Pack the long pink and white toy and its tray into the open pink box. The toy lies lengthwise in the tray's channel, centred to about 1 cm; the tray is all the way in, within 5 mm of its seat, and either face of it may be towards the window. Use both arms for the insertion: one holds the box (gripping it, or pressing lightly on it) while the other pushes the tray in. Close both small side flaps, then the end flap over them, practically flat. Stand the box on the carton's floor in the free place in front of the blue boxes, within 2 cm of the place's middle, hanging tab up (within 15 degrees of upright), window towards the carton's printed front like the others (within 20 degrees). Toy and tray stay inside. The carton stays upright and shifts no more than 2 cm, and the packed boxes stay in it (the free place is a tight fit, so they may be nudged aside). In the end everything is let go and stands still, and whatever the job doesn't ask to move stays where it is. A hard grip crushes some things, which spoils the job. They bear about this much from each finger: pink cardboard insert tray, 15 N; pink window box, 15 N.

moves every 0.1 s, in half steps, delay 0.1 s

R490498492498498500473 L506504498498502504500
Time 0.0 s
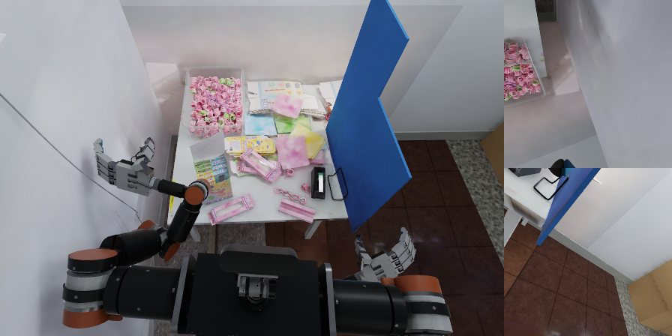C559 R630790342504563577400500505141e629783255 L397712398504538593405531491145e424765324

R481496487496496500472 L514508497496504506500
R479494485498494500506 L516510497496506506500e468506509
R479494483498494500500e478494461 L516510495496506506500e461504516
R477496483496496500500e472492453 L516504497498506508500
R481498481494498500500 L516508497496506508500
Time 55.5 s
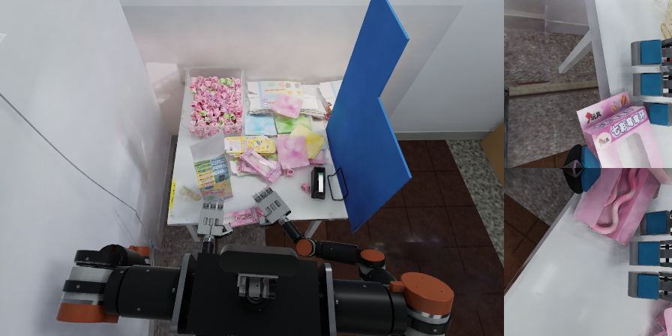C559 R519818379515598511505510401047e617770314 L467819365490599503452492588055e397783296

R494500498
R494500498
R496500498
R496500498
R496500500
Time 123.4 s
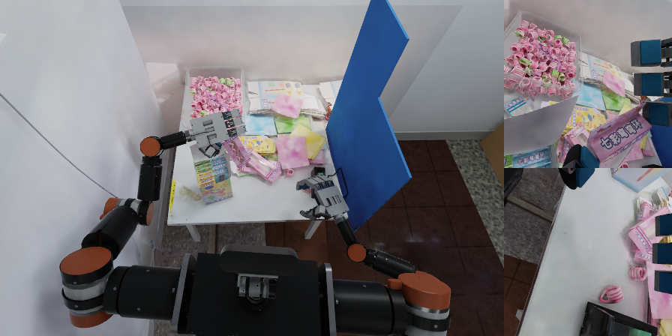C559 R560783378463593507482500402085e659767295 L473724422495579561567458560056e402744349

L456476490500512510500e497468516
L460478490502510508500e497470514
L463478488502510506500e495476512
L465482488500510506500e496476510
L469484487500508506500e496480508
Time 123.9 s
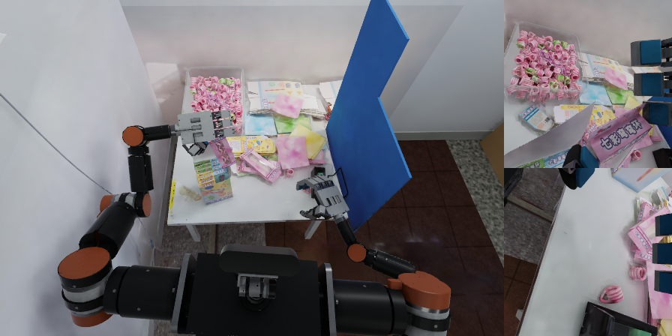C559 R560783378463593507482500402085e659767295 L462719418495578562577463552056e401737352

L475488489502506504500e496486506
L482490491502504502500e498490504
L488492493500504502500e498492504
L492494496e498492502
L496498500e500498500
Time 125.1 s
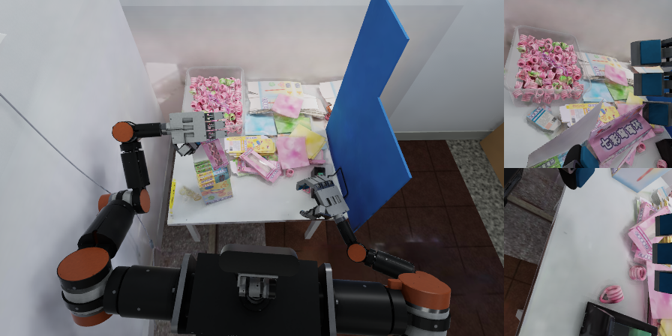C559 R560783378463593507482500402085e659767295 L457718416496578563580465548056e400734354

L498516502498500498500
L498514502
L496512502498500496500
L496510502
L498508502
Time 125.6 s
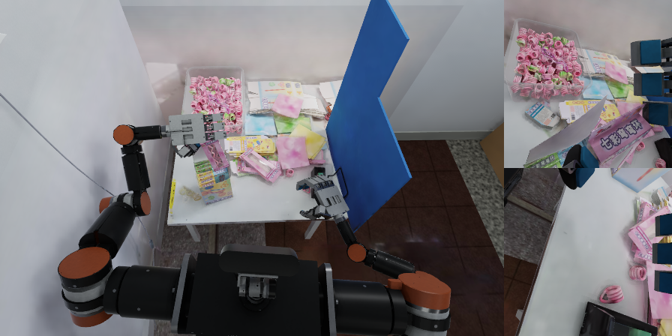C559 R560783378463593507482500402085e659767295 L456722417498579561579464549056e400737353

L498508502498498498500
L498508502
L498508500
L498506500
L498506502498500498500
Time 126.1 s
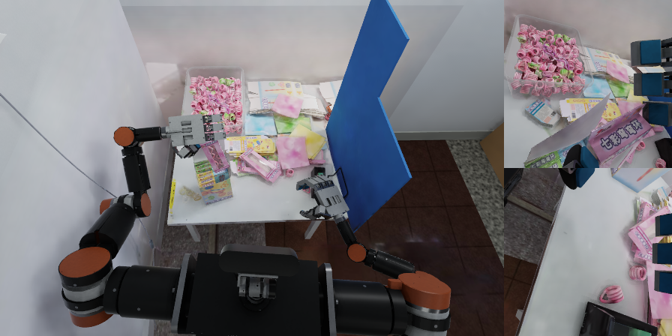C559 R560783378463593507482500402085e659767295 L456724417498580560579464550056e400739352

L498506502
L498506500
L500504500
L500504500
L498504500500500498500
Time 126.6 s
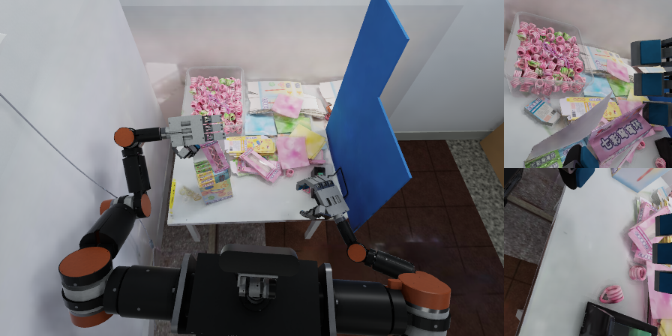C559 R560783378463593507482500402085e659767295 L455725417499580559578464551056e400740352

L498504502
L498506502
L498504500
L500504500498500498500
L500504502
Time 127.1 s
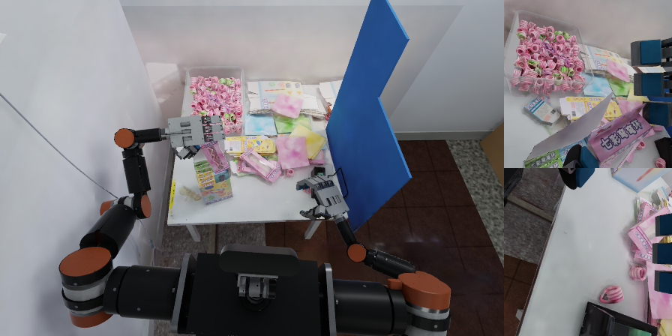C559 R560783378463593507482500402085e659767295 L455726417500581559578463551056e399740351

L498504502
L498504500
hold
hold
hold
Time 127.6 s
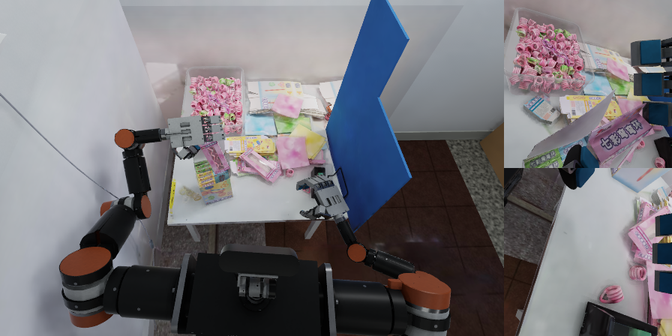C559 R560783378463593507482500402085e659767295 L455727418501581559578463551056e399741351

hold
L500502500
L500504500
L500504500
L500506500
L500506500
L500504500
L498504500
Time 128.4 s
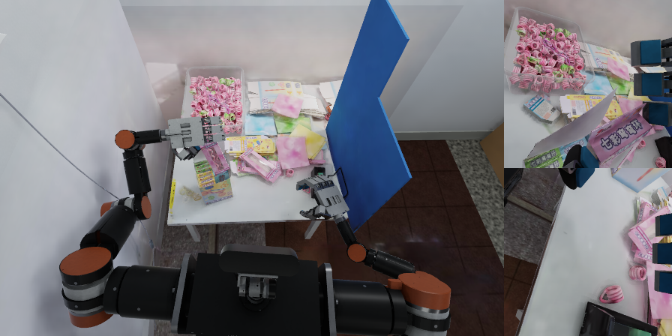C559 R560783378463593507482500402085e659767295 L455729417501581559578463551056e399742351

L498506500500502498500
L500506500
L500506500
L500504500
L500504500
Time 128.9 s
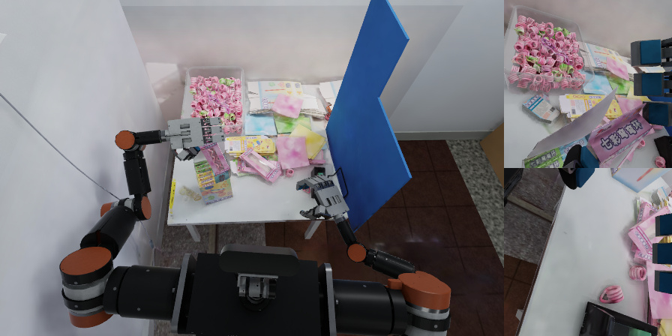C559 R560783378463593507482500402085e659767295 L454730418502581559578462550056e399742351

L500504500
hold
hold
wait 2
L500504500
L500504500
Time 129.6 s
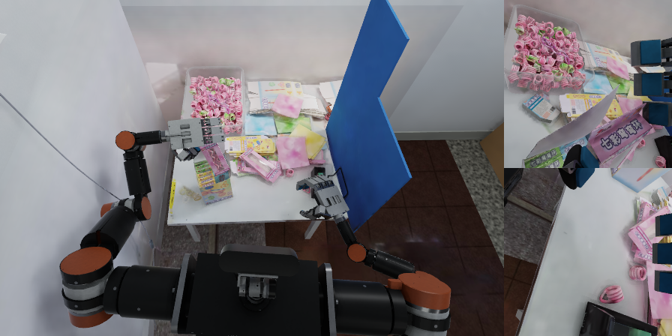C559 R560783378463593507482500402085e659767295 L454730418502581559578462550056e399743350

L500504500
L500506500
L500506500
L500504500
L500504500
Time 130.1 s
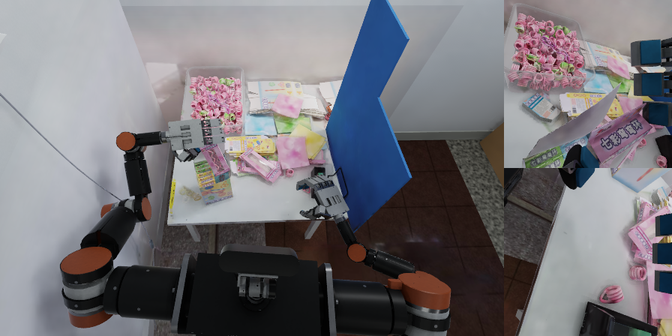C559 R560783378463593507482500402085e659767295 L454732418502581559578462550056e399744350

L500504500
L500504500
L498502498498500500500
L496500498
L496500498500500502500
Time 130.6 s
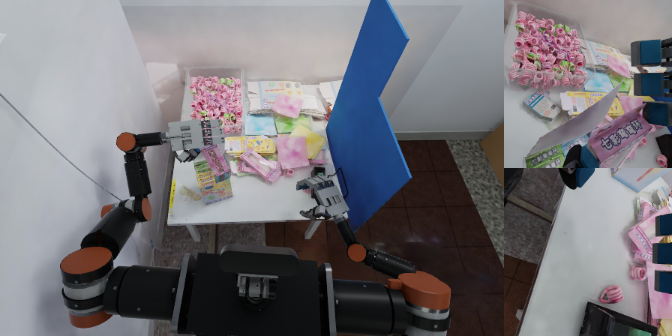C559 R560783378463593507482500402085e659767295 L454733417502581558578462550056e399744350

L496500498
L496500498498500502500
L500500500498500504500
L502500502
L504502502498500502500
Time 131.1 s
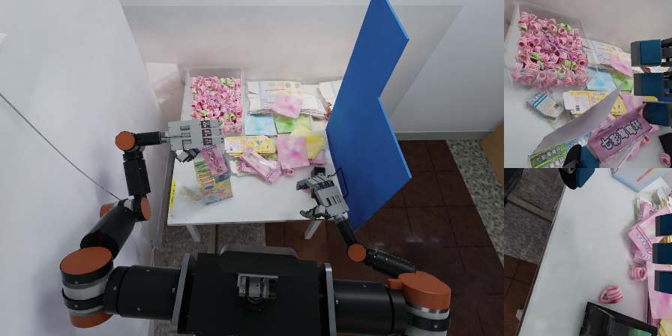C559 R560783378463593507482500402085e659767295 L453733417500582557579465551056e398743350

L504502500498500504500
L504502500
L506502502500500502500
L506502502498500504500
L504500500
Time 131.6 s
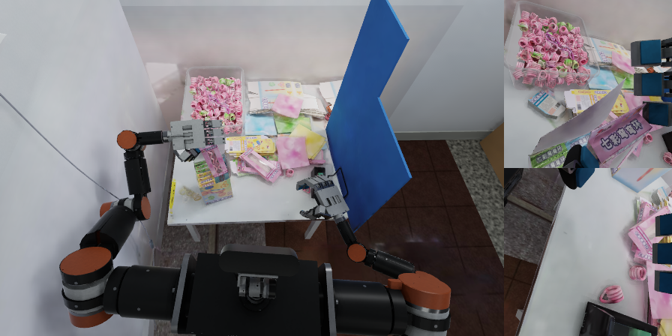C559 R560783378463593507482500402085e659767295 L454733418497582557579467551056e399742351

L502500500
L504502502498500502500
L506502502498500504500
L504500500
L504502500500500504500
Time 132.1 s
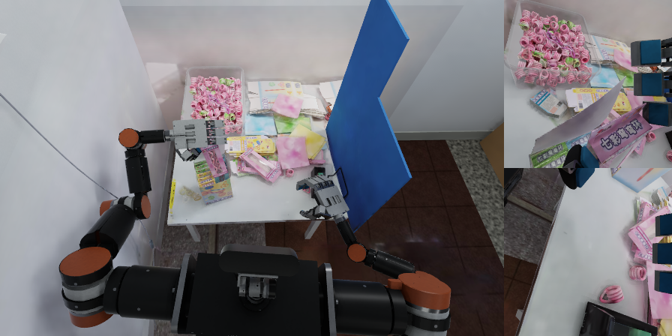C559 R560783378463593507482500402085e659767295 L455734418495583556580470552056e399741351

L504502502
L504500502498502502500
L506502500498502504500
L506502500
L504502500498500502500
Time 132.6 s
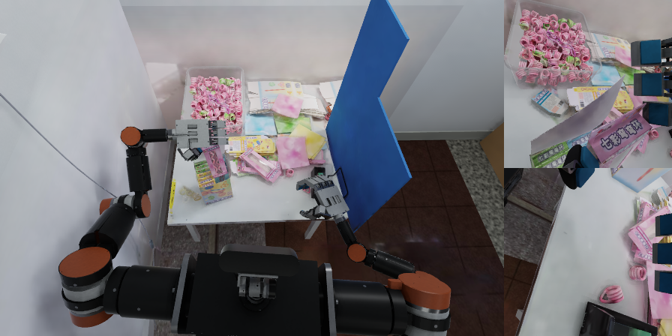C559 R560783378463593507482500402085e659767295 L456734418493583555582473551056e400739352

L502500498
L504500498
L504500498
L504500496
L504502496500500502500
